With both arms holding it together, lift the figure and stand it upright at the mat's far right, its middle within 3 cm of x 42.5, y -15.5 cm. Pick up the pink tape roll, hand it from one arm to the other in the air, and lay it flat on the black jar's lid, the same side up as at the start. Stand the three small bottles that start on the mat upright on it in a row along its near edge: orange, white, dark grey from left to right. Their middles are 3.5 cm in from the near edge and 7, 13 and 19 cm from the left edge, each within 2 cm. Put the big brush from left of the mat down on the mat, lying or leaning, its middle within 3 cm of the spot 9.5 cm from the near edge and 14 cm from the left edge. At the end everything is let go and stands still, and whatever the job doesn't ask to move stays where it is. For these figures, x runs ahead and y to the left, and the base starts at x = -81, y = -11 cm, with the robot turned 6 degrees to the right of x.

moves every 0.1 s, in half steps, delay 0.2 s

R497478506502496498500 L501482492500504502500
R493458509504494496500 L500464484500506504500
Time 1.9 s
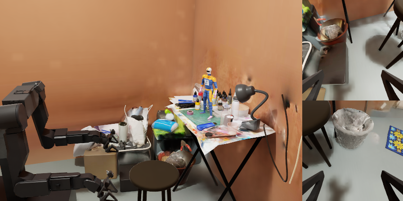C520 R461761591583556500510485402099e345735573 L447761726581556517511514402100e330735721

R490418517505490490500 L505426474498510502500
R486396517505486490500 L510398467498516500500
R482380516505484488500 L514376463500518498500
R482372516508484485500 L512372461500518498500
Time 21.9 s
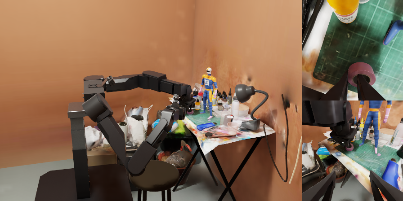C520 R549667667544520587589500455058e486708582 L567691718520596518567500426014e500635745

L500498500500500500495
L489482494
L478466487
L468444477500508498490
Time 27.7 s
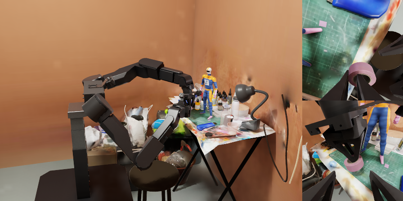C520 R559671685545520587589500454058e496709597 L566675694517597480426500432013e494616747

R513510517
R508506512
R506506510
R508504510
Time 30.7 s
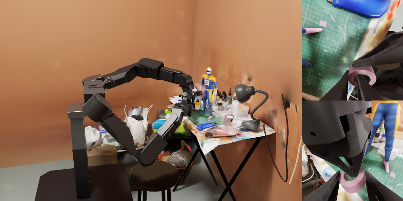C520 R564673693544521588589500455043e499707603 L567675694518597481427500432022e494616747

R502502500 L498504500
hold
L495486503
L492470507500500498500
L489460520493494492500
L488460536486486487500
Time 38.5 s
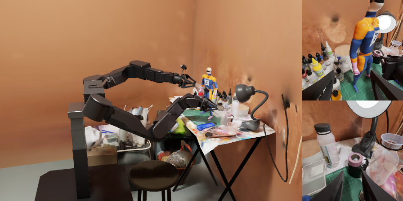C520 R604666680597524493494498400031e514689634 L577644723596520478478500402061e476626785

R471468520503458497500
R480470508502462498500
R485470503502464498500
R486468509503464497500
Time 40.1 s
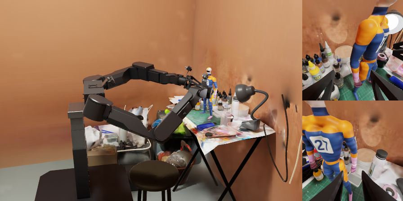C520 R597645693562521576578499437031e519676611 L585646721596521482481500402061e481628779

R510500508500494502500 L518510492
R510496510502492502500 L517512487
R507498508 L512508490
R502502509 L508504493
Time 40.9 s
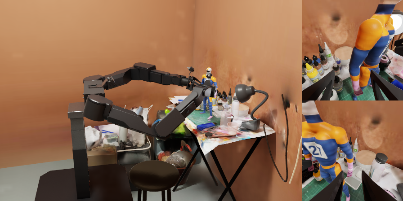C520 R601644692559521578580500440031e520672611 L588647721596520483483499401061e484628776

R496500509 L502504492
R497498503 L501504496
hold
hold
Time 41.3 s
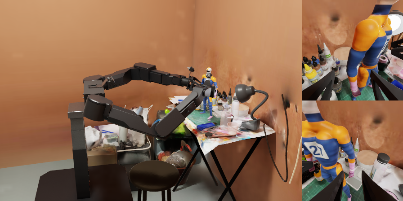C520 R600644694558521579580500440031e520672612 L589646720596520483482500402061e484628776

hold
hold
L500502500502498500460
L500504500500498502460
L501502496500500502460
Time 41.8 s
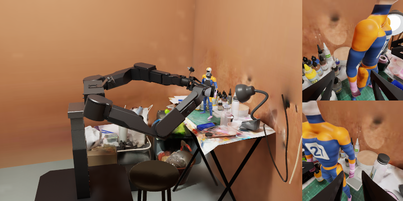C520 R600644694558521579580500441031e520672612 L589646720596520483482500402048e484628776

L500502500500500500481
L500502500500500500495
L500502500500500500495
L500502500500500500495
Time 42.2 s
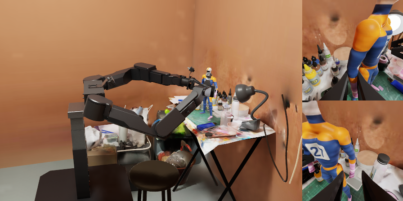C520 R600644694558521579580500441031e521671612 L589646720596520483482500402014e484628776

R511506515
R520510529
R525516536
R523520527498498502500
R523520515
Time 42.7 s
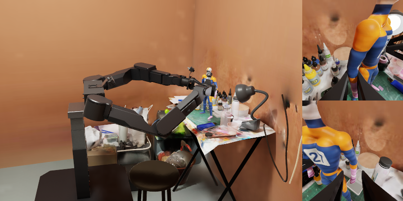C520 R602643699557519580581500442031e521669615 L589646720596520483482500402014e484628776

R525518507
R517516508
R510514510
R510512508
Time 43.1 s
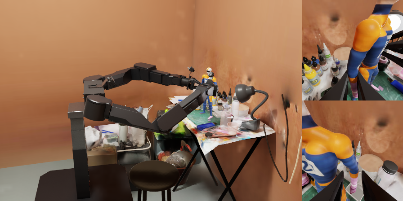C520 R605645702557520580582500442031e522666618 L589646720596520483482500402014e484628776

R512512509
R514512509
R512512509
R507510504
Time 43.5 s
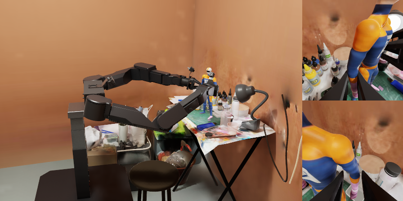C520 R606646704556520580582500442031e523665621 L589646720596520483482500402014e484628776

R504510499
R505510497
R505508497
R505508497
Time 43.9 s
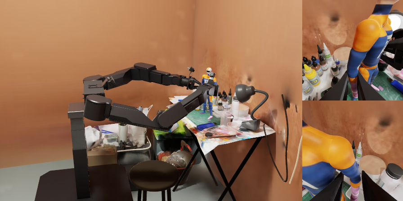C520 R607646705556520580582500442031e523664622 L589646720596520483482500402014e484628776

R505508497
R502506498
R502504498
hold
hold
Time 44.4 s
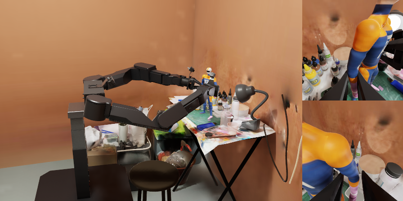C520 R607647705557521580581500442031e523664622 L589646720596520483482500402014e484628776

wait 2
R500502500500500500476
R500502502500500500476
R500502502500500500487
R498502502500498500493
R498502502500498500493
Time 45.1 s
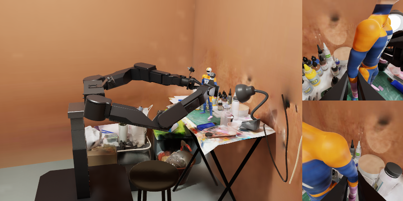C520 R608647705557521580581500442014e523664622 L589646720596520483482500402014e484628776

R500504502500500500493
R500484498 L502482500
R500464498 L503464497
R508434491 L510436492
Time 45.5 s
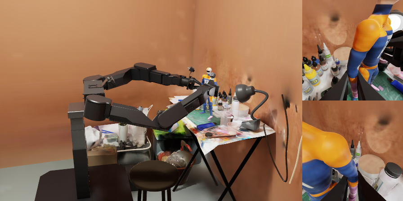C520 R608647705557521580581500442014e523662622 L589646720596520483482500402014e484627775

R512408484504502499490 L514412485499502496490
R525424462505510497490 L531428468499508496490
R533454452505512497490 L539460459497512495490
R531484453502510498490 L538488459496510499490e526518467
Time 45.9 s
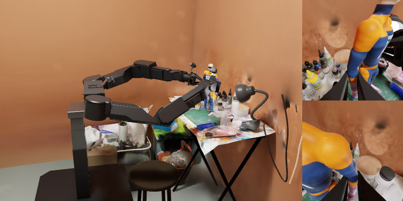C520 R610637702558523578580500440014e524656622 L592636718596521481480502402014e485623772

R522500466502508498490 L527506471496508499490e521528478
R513504476500506498490 L516510481492506498490
R508508483 L512514484494504499490
R508510483 L509516486
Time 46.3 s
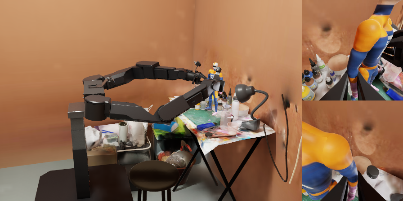C520 R615638696563524574576499435014e524654621 L598637713595521476475501403014e488624767

R504506489 L506510489
R504502493 L504506491
R502502492 L504508493
R502508492 L504512493496502501490
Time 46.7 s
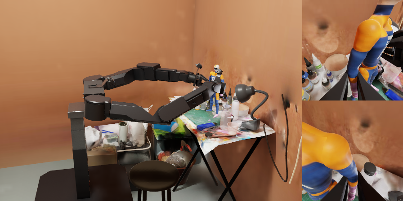C520 R616640695563524574576500435014e524654620 L599639712594521475474500403014e490626766

R502510492500500498490 L502514492
R501508494 L502512492
R501500494 L502506492
R499498494 L501502494
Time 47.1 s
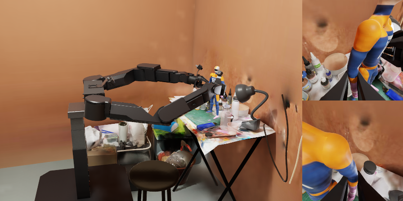C520 R617643695563525573576500435014e524655620 L599642711594522475474499403014e490627766

R499494494 L499500494
R499494494 L499498494
R499494494 L499498494
R499492494 L499498494
R499494496 L499498494
R499494496 L499498496
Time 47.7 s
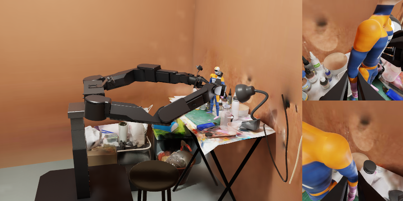C520 R617644694563525574576499435014e524655620 L600643711594522474474498403014e490628766

R498494498
R498496498
hold
hold
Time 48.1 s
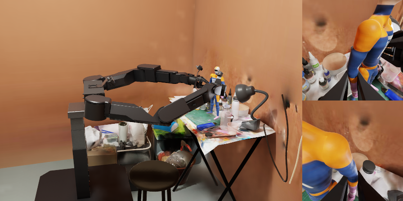C520 R617643694563524574576499435014e524655620 L600642711594522474474498404014e490628766

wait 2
R498508500 L500510500
R498514500 L500516500498498498490
R498518500498500500490 L500522500
R498514502 L500518500
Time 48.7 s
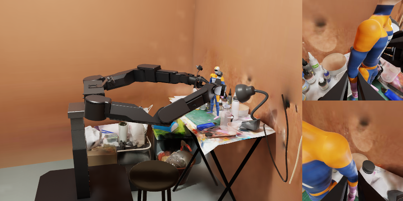C520 R617643693564523573576499435014e524656619 L600643710594520473473498404014e491629766

R497510503 L500514502
R497512503 L500514502
R499516504 L499522504
R499516506 L499520504
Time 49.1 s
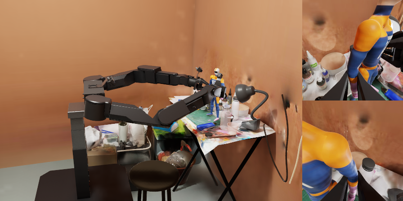C520 R617646693564524573576499435014e524658619 L599645710594520473473497404014e491630766

R499510504 L499512504
R499506504 L499510504
R499506504 L499510504
R499506504 L499508504
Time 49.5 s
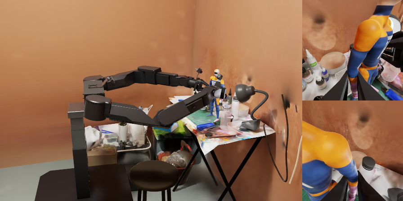C520 R617647693564523573576499435014e524659618 L599646710594519474474497404014e491631766

R499506504 L500506502
R499506504 L500506500
R499506504 L500504500
R500506502 L500506500
R500504502 L500504500
R500504500 L500504500
L500504500
R500504500 L500504500
R500504500 L500504500
R500504500 L500504500
hold
L500504500
hold
R500504500500500500518 L500504500
R500504500500500500518 L500504500
R500504500500500500515
R502508498
R502508498 L500504500
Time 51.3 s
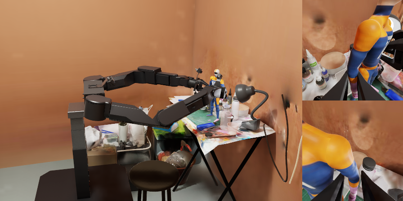C520 R617646693564523574576498435029e524659618 L599646710594519474474497404014e491631766

R502508498
R502506498
R490502488
R480498477502502502500
R469488463
R466488450
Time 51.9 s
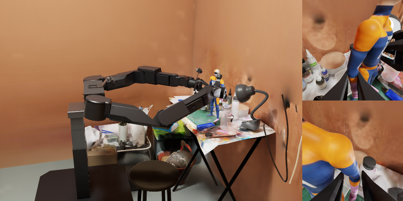C520 R615646693563524573576498435030e523661616 L599646710595519474474497404014e491631766

R460480440
R453476441
R456476449
R462480457
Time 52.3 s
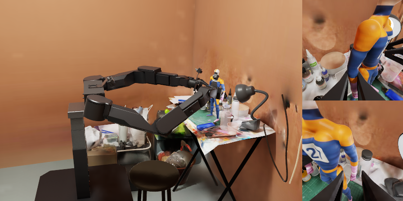C520 R607644683564525573575500434030e521668609 L599646710595519474474497404014e491631766

R469486463
R475490466
R481494467
R483496474
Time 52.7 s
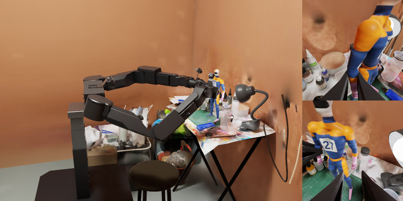C520 R601641677564524573576499435030e518672602 L599646710595519474474497404014e491631766

R490498481
R492498482
R492498480
R491498476
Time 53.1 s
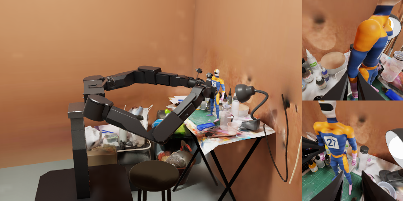C520 R599640675564524574576499435030e517673599 L599646710595519474474497404014e491631766

R491500476
R492500480
R495502485
R498502489
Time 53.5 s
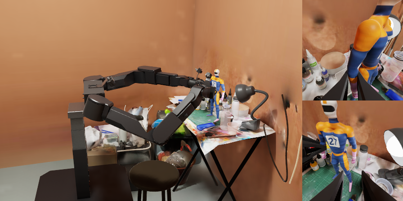C520 R597639672564524573576498435030e516674598 L599646710595519474474497404014e491631766

R500504490
R500504490
R500504490
R502504492
R501502494
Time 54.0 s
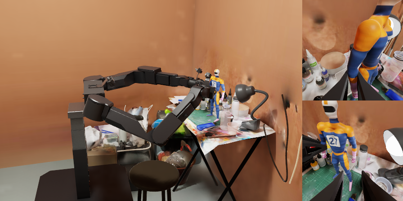C520 R597639671564523573576499435030e516674597 L599646710595519474474497404014e491631766

hold
hold
hold
hold
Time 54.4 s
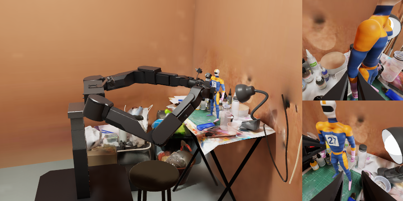C520 R597639671564523573575499434030e516674597 L599646710595519474474497404014e491632766

hold
L500502500500500500540
L500502500500500500540
L500498500500500498540
L500476500499500496521
L500474500499502496508
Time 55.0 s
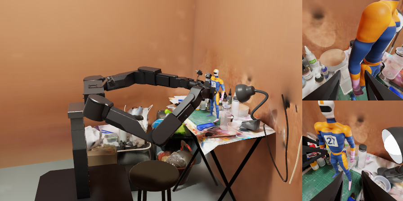C520 R597639671564523573575499434030e516674597 L599651710594522474474497404054e491632766

L500476498
L502488500
L502494502
hold
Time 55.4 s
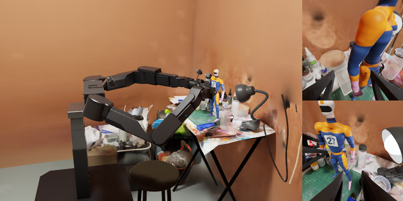C520 R597639671564523573575499434030e516674597 L599649710594521474473498404062e491632766

L478492506
L459488512502500498500
L437486519
L428486521504502501500
L426492519505504503500
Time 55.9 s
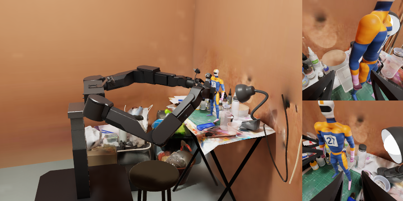C520 R597639670564523573575499434030e516674597 L594646713595520475475498403062e488630771

L433498526504500509480
L440506542504496517480e459494546
L442508549504494519490e457496546
L462502535502496511500
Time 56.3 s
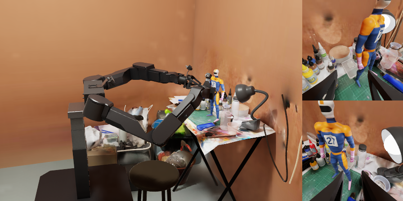C520 R597639670564523573575499434030e516674597 L583645718594526477476500403046e481628779

L462502533502498511484
L458508544502494517484
L450512561504492519492
L466508546503494513500
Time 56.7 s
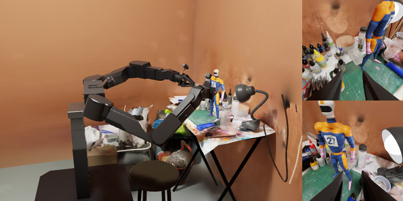C520 R597639671564523573575499434030e516674597 L575646727591536481480500402029e475626786

L473528541503494513490
L471546547502494519490
L468552563503492523494e469516530
L478534553503492515500e476516524
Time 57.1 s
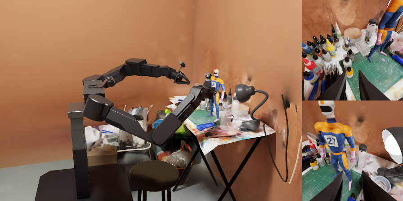C520 R597639671564523573575499434030e516674597 L567649737587547487486499401014e467624792

L489540541500494510500
L492556539499496514500
L490570555500492518500
L493556550501492515500
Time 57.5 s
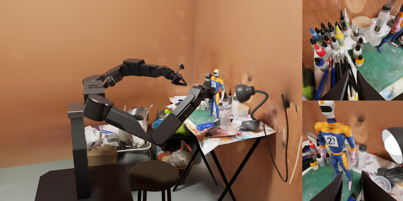C520 R597639671564523573575499434030e516674597 L565653746584554492490500401014e464625795

L497560551501492515500
L497566553501492516500
L496578565500490518500
L496564554499490514500
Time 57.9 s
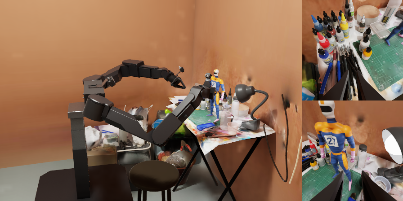C520 R597639671564523573575499434030e516674597 L563662753579561494493500400014e461628797

L496556548499492512500e494528511
L495552540499494512500
L497552542499492512500
L498536538500492508500
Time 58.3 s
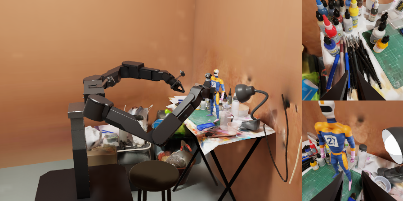C520 R597639671564523573575499434030e516674597 L563671760574567497496500400014e461630798

L497532532501494506500
L494532525500496508500
L494534525500496508500
L497532524501496506500
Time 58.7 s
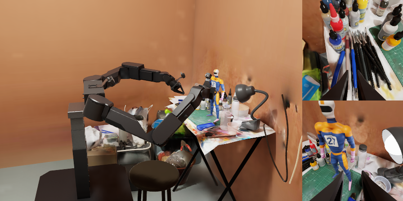C520 R597639671564523573575499434030e516674597 L563675765572570499499500400014e460632799

L495534523501496506500
L494534525500496508500
L494532525500496508500
L495530523501496506500
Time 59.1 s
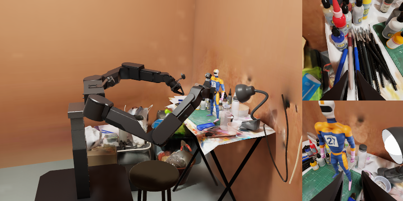C520 R597639671564523573575499434030e516674597 L563677767570571500499500400014e460633799

L494526517
L495524513
L495522511
L495520511
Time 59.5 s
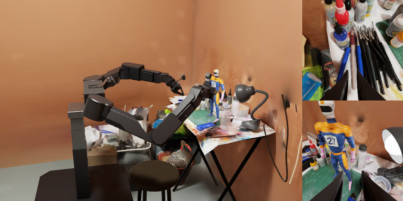C520 R597639671564523573575499434030e516674597 L563678768570572500500500400014e460633799

L495520511
L496518509
L496510507
L500506502
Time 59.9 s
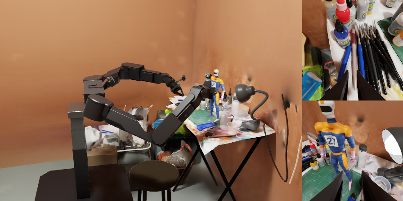C520 R597639671564523573575499434030e516674597 L562680770569573501501500400014e460634800

hold
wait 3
L507510497
L513520495500502500500
L511518496
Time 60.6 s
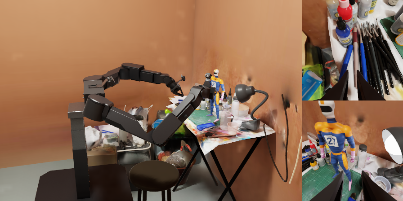C520 R597639671564523573575499434030e516674597 L562681770568573501501500400014e460634800

L514516491
L518510485500504498500
L518512485
L512512490
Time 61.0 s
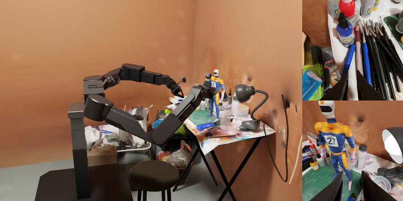C520 R597639671564523573575499434030e516674597 L564684771568573501501500400014e461635799

L512510492500502500500
L513512488
L515512489500504498500
L511510488
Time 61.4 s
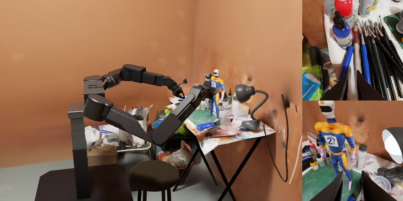C520 R597639671564523573575499434030e516674597 L566686771568573500500500400014e463637798

L508504493
L506500493
L506498491
L504500491
